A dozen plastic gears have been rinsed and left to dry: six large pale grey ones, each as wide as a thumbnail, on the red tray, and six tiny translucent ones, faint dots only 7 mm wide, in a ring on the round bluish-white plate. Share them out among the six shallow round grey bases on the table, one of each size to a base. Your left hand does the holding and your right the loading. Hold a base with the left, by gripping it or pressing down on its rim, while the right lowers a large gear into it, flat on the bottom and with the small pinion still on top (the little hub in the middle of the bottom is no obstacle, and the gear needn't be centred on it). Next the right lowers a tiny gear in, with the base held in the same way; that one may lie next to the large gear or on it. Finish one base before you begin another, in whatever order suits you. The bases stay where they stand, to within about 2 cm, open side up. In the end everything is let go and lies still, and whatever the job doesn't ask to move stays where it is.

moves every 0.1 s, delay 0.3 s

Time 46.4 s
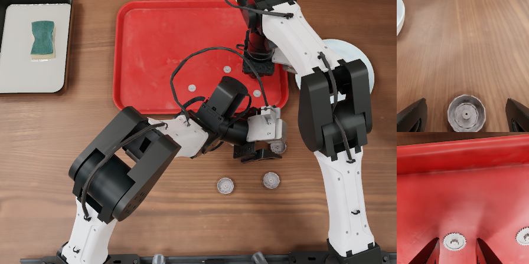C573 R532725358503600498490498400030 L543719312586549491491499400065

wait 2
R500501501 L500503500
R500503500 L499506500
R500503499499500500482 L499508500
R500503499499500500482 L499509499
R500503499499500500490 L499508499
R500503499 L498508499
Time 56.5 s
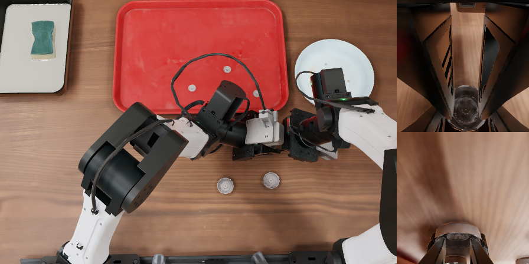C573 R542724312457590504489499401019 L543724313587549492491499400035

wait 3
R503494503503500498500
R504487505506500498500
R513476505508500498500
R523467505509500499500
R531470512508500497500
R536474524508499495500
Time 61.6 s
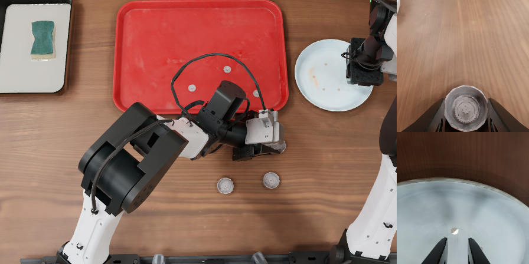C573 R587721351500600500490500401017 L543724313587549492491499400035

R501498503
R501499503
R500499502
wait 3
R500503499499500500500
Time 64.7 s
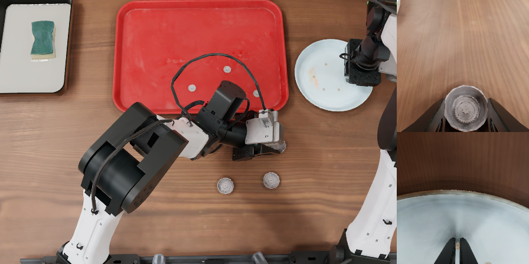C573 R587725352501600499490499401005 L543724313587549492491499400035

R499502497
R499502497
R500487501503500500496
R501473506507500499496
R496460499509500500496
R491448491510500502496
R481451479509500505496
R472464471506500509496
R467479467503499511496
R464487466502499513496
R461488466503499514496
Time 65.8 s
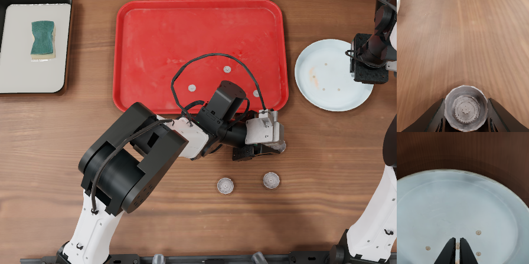C573 R587714351502600506490507401005 L543724313587549492491499400035

R460487468503499514496
R459488468503500514496
R458490468503500514496
R459492467502500514496
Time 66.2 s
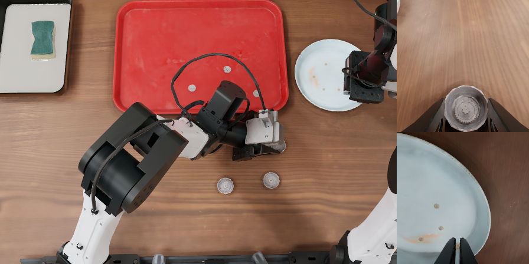C573 R579711338491599506490505401005 L543724313587549492491499400035

R459493467502500514496
R458495467502500515496
R459496468501500514496
R458500469501500514496
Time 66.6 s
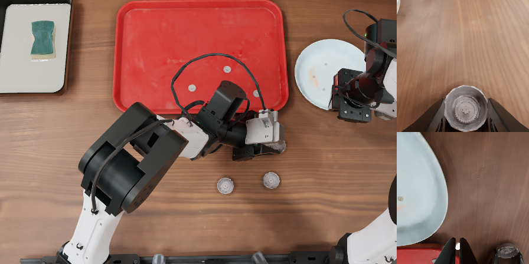C573 R569711328480598506490504401005 L543724313587549492491499400035

R460503473501500513496
R463504474500500512496
R471501480500501510496
R475502485500501508496
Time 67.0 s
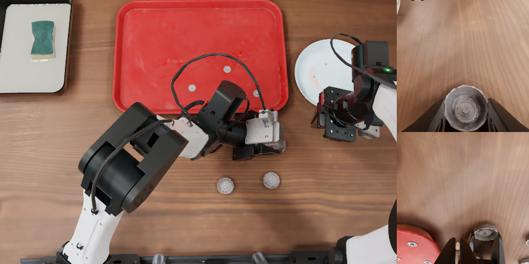C573 R559712319470595507490504401005 L543724313587549492491499400035

R477503489501501507496
R479504489500500506496
R482503489500500505496
R484502491500500504496
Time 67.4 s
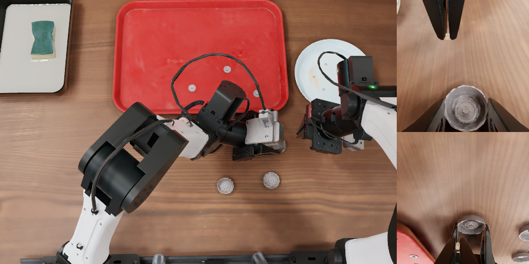C573 R552715315464593507490504401005 L543724313587549492491499400035

R485503491499500504496
R486503492499501504496
R486505491499500504496
R486507490498500504496
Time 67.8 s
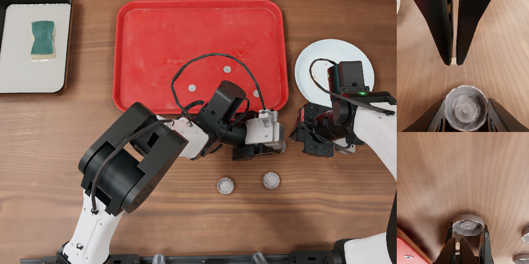C573 R549717314463593508490504401005 L543724313587549492491499400035

R488505490498500503496
R490504490497500503496
R492502490497500503496
R492502490498500503496
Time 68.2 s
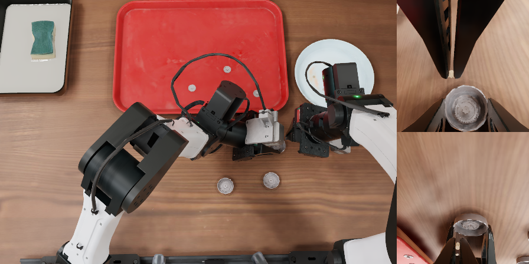C573 R547718314463592509490506401005 L543724313587549492491499400035

R492502490498500503496
R492502490498499503496
R492501491498499503496
R492501491498499503496
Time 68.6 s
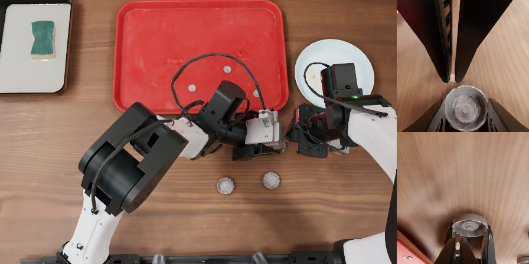C573 R547719314463592509489505401005 L543724313587549492491499400035

R492501491498499503496
R492501491498499503496
R492501491498499503496
R494501492498500503496
R496499495
R497498498
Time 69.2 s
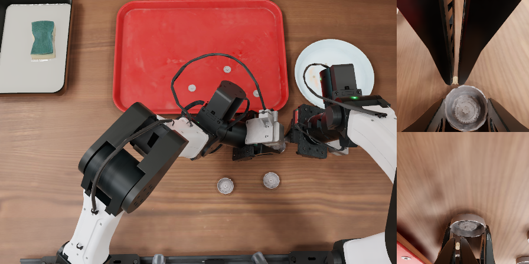C573 R546719314462592508489505401005 L543724313587549492491499400035

R498498499
R499498499
R499498499
hold
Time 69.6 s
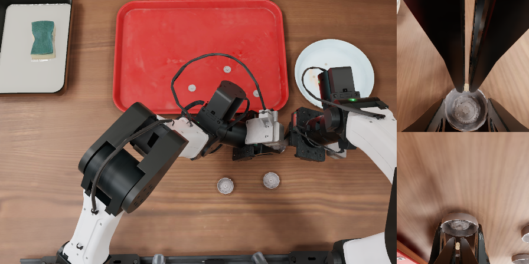C573 R545720312460592507489503401005 L543724313587549492491499400035

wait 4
R499498500
R499498501
R500498501
R500498501
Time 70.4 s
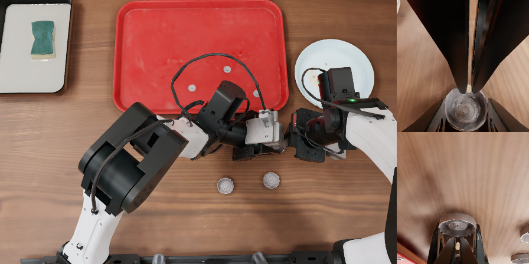C573 R545720312460591506489502401005 L543724313587549492491499400035

R499499504
R499501507
R499501507502500501496
R499504506
R498507504499500501496
R499508501
R499509500497500500496
R499508501
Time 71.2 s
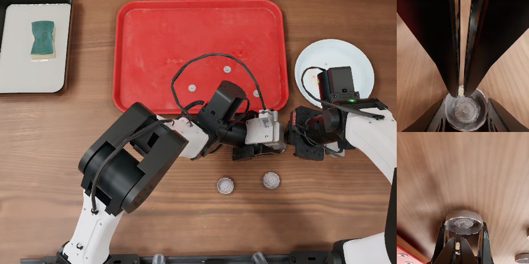C573 R544720313459591509489505401005 L543724313587549492491499400035

R500509501497500500496
R500509500497500500496
R500509499497500500496
R500508500497500500496
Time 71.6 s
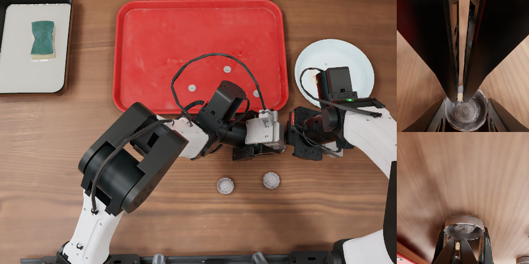C573 R544721313459591507489503401005 L543724313587549492491499400035

R501509499497500500496
R501509499497500500496
R501509499497500500496
R501509498496500499496
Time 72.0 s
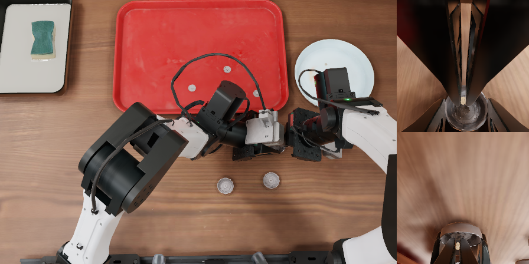C573 R544723313459591505489501401005 L543724313587549492491499400035

R502510498496500499496
R500500500500500500496
hold
hold
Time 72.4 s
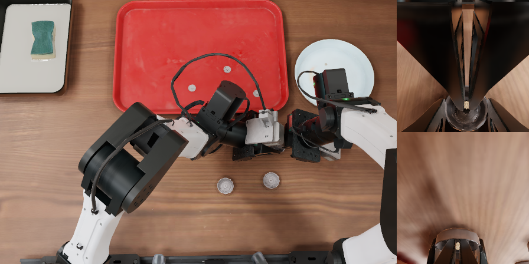C573 R543724312458591503489499401005 L543724313587549492491499400035

hold
R500500500500500500514
R500500500500500500505
hold
R503501499
R502501499
R502501500
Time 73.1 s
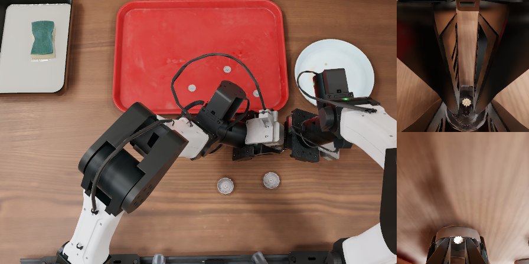C573 R543724312456590503490499401013 L543724313587549492491499400035

R502501500
R502501500
R502501500
R502493504503500499500
R502486507507500499500
R503479508507500499500
R505478505504500499500
R512474506505499497500
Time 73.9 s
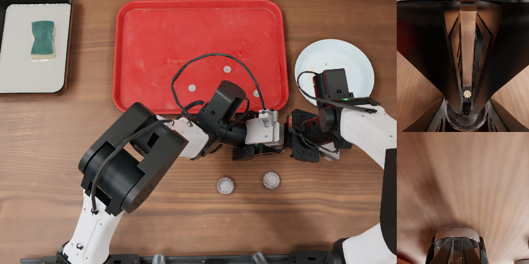C573 R543723312457590504489500401009 L543724313587549492491499400035

R518465515510497495500
R510466534512494490521
R501474547511491486521
R496486544507492485511
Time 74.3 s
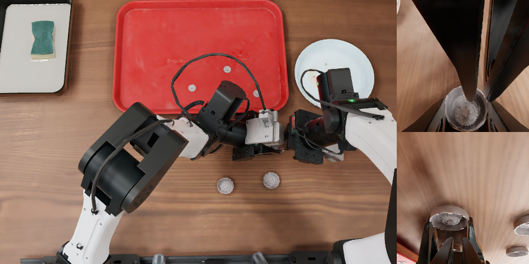C573 R544718310457590505490500400009 L543724313587549492491499400035

R498497526503494489500
R503500514501497493500
R502499510501498496500
R501498509502498497500
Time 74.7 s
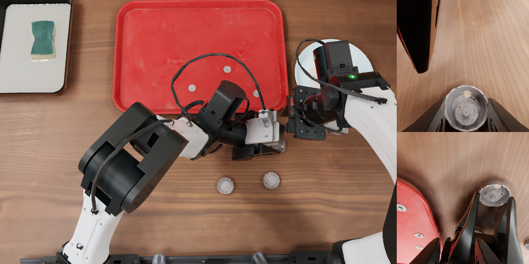C573 R544710321467594510497510401029 L543724313587549492491499400035

R501499509502498498500
R501498508
R501498508
R501498508
